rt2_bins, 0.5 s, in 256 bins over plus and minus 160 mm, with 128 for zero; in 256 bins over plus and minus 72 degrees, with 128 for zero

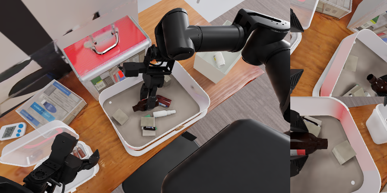R 335 -73 128, -26 43 -86, 89 -24 -39, 50. L 320 214 167, 28 -30 -91, -87 -48 -11, 77. Camera 164 53 821, 27 -20 -94, -59 -81 0

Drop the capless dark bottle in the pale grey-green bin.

0 127 89 179 126 100 116 150 112 41 127 131 140 144 71
